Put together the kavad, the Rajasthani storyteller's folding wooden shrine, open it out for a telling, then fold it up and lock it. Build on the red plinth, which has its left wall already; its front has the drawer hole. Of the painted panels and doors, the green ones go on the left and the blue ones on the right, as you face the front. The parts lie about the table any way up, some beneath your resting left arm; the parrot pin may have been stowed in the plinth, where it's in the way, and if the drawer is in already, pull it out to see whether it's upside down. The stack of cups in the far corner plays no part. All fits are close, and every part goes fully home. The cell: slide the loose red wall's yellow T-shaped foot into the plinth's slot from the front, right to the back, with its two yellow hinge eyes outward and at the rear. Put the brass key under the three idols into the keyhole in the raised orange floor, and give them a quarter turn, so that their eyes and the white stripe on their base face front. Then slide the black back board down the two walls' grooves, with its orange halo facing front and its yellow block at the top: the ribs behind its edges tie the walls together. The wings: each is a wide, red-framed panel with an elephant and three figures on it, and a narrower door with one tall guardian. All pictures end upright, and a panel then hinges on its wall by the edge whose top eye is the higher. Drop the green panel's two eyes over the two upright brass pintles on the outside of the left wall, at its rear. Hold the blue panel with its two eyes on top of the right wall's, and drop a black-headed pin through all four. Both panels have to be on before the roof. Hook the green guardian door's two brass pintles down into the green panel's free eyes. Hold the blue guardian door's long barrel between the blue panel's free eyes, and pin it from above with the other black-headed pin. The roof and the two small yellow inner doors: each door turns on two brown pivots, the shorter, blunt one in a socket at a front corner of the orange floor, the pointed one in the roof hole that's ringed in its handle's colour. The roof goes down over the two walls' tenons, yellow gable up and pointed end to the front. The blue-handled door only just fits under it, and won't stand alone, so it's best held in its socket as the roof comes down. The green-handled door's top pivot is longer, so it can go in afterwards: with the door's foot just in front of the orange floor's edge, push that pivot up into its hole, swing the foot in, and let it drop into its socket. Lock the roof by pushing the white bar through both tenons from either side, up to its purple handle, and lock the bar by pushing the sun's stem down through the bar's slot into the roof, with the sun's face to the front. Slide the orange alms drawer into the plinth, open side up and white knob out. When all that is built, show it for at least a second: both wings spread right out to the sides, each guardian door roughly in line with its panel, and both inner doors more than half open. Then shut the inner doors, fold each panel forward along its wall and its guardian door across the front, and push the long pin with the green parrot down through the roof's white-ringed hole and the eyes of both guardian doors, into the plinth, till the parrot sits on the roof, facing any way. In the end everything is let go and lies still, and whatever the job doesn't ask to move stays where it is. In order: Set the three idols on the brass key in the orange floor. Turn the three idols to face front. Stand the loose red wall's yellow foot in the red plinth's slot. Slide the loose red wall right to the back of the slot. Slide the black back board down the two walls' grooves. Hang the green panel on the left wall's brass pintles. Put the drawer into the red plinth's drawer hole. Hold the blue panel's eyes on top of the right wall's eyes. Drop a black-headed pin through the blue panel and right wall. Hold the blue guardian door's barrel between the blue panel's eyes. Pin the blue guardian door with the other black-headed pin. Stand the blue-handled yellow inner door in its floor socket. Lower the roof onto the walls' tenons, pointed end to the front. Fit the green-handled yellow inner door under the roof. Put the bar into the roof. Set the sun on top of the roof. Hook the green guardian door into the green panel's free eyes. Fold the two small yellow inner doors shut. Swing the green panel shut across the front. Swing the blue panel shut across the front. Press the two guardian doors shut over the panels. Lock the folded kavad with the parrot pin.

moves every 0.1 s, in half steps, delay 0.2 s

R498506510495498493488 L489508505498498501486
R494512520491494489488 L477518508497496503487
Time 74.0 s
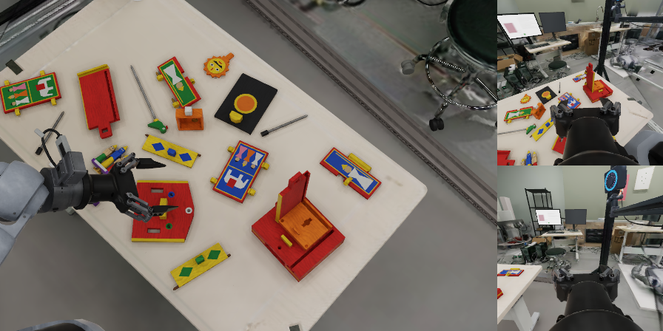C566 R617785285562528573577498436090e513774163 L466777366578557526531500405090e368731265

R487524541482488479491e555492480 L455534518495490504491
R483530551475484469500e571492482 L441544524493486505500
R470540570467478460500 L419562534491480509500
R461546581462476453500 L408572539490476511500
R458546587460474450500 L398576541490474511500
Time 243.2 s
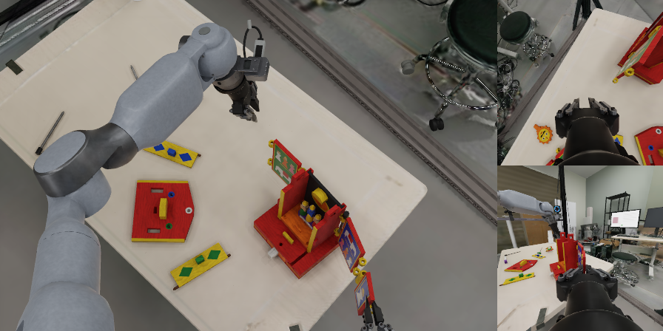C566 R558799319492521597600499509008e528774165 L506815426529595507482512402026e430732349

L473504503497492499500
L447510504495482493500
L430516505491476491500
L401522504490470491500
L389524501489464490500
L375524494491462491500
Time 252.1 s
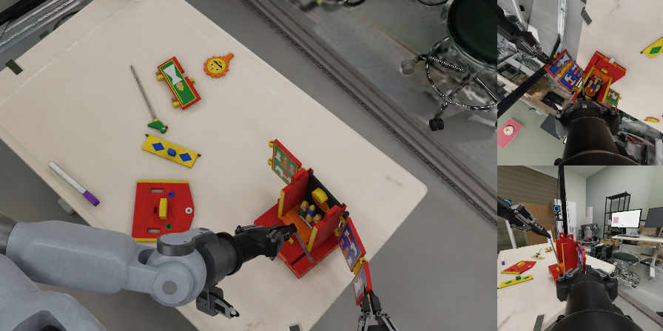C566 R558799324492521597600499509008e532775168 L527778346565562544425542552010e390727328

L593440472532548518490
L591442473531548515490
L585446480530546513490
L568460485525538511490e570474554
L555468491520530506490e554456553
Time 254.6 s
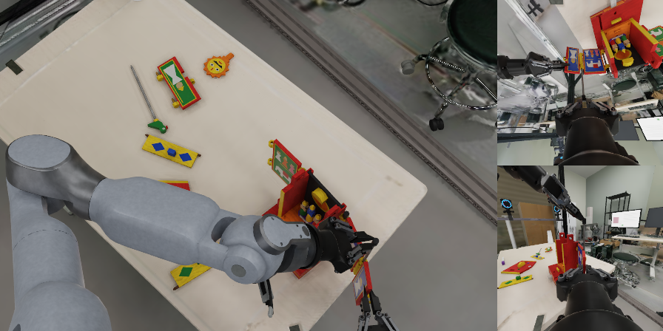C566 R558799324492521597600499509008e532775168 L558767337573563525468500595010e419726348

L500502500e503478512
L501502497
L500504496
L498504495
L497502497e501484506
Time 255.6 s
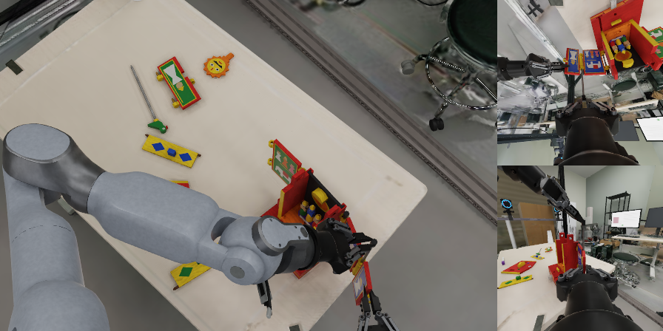C566 R558799324492521597600499509008e532775168 L558768336573563525468500595010e419721350

L495514498
L497512499e502488504
L497514499e502488505
L499512498
L499508498
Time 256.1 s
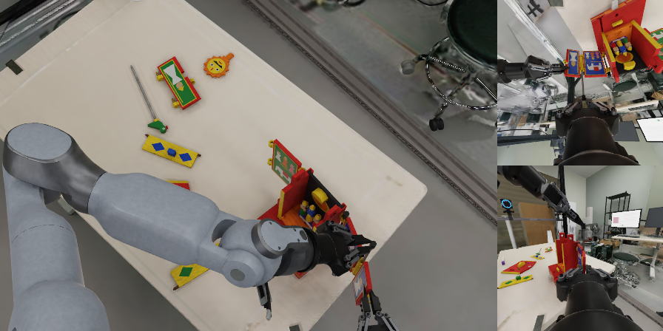C566 R558799324492521597600499509008e532775168 L557771336573563525468500595010e419721351

L499504498
L499504498
L499504498
L499504498
L499504498
L499504498
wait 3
L499518498
L500536500
L502546499501498502490
L502544499
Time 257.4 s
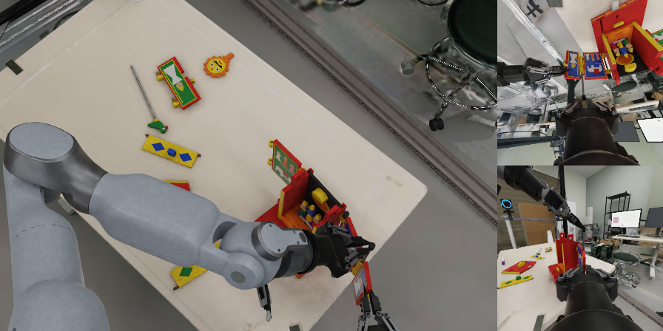C566 R558799324491521597600499509008e532775168 L557775336573563525468499595011e419721351

L502524499
L501520502
L503522501
L502524499
L502516499502498499490
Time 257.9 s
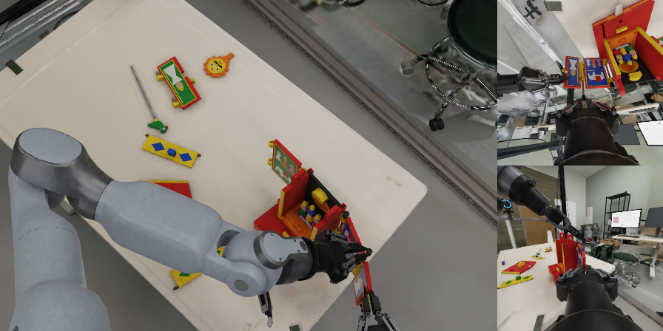C566 R558799324492521597600499509008e532775168 L558783336572564526467499594011e420724350

L500512500
L499514498
L497518499
L497520499
R496498500 L495524498
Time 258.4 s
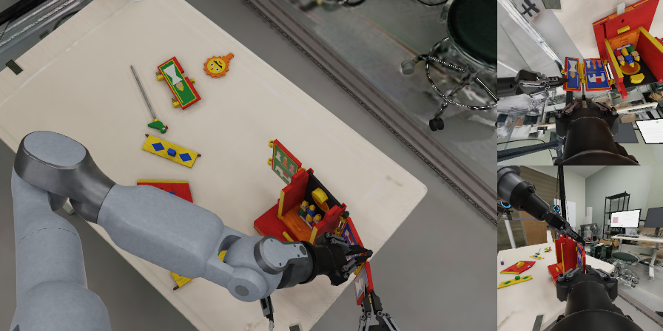C566 R559799324492521597600499508008e532775168 L559784336573562528466498594010e421725349

R496498500 L495526498
R494498501 L493526499
R494498501 L493526499
R494498501 L493524499
R494498501 L493520499
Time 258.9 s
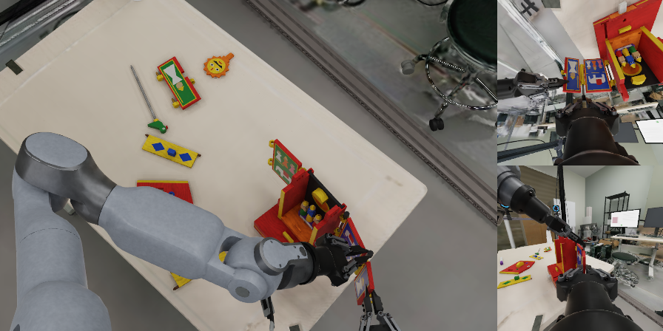C566 R559799324492521597600499508008e532775168 L559786337574562528466498594010e421726349

R493498499 L493518499
R493498499 L492518497
R493498499 L492518497
R493498499 L493518499
R493498499 L493518499
R493498499 L493518499
R493498499 L493518499
R493498499 L492518497
R493498499 L492518497
R493498499 L493518499
R493498499 L493518499
R493498499500498500514 L493518499
R493498499500498500507 L492518497
R496500500500500500505 L493514499
L493512499
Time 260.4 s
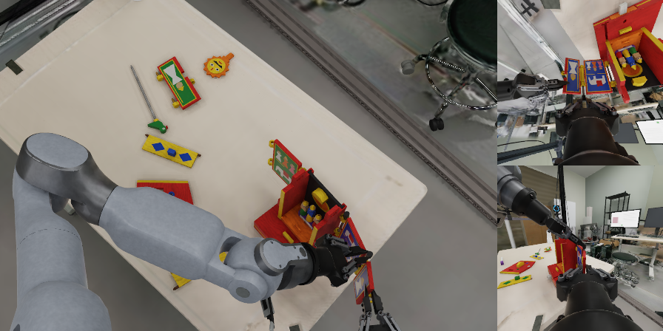C566 R558799324492521597600499509016e532775168 L559787337573562528466498594010e421726349

L493512499
L493512499
L493512499
L495510498
L503496501
L503496501
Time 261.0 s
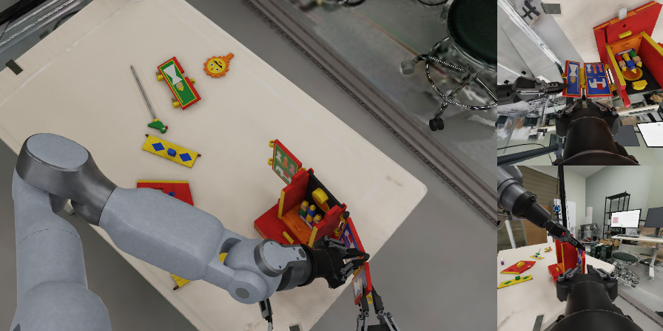C566 R558799324492521597600499508015e532775168 L558789336572564527466498594010e421726349

L503496501
L503496501
L503496501
L503494501
L503496501
L503496501
L503496501
L503496501
L503496501
L503496501500500500514
L503496501500500500507
L503494501499500498505
L502494504
L502496504
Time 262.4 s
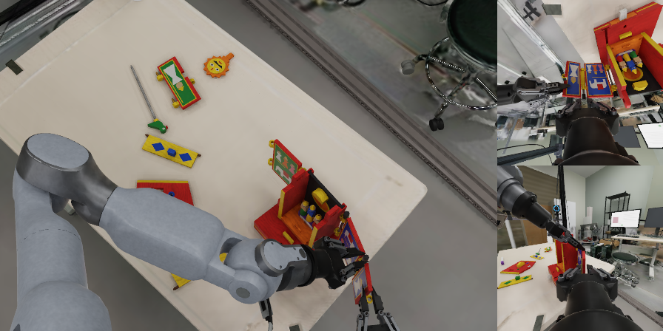C566 R558799324492521597600499508015e532775168 L558789336572564527466499594016e421726349

L501496502
L501496502
L501496502
L501496502
L501496502
L503496501
L503496501
L502496499
L502496499
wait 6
L501490497
L501480497
L503484497
L500492500
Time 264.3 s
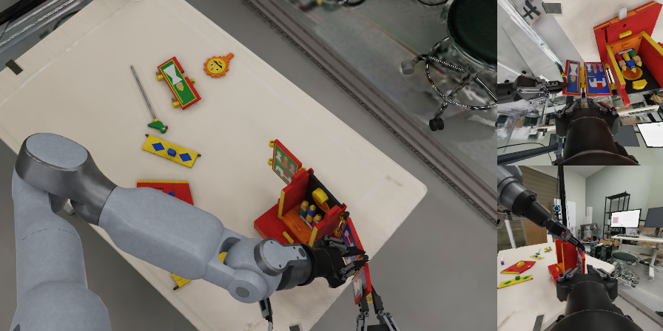C566 R558799324492521597600499508015e532775168 L558787336572564527466499594016e421726349

L498500501501500502483
L498500501501500502483
L500500500500500500491
hold
hold
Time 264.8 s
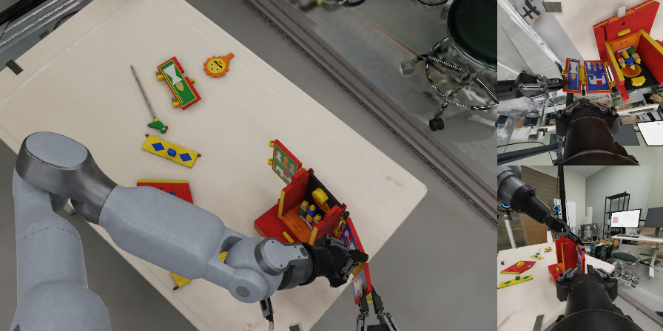C566 R558799324492521597600499508015e532775168 L558786336572564527466498594000e421726349

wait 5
L500510500
L500520500
L498528501
L498528501
L498526501
L498526501
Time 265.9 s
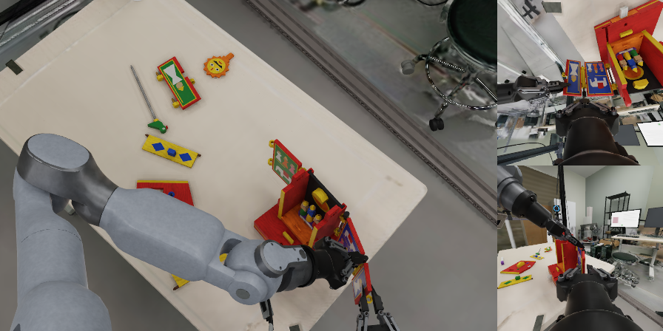C566 R558799324492521597600499508015e532775168 L558789336573563527466498594000e421727349

L498516501
L498508501
L500492500
L500482500
L500472500
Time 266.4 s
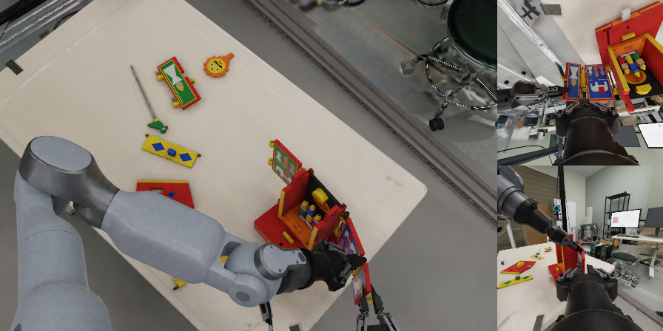C566 R558799324492521597600499508015e532775168 L558792336572563527466498594000e421727349

L502468504
L502480504
L502490504
hold
hold
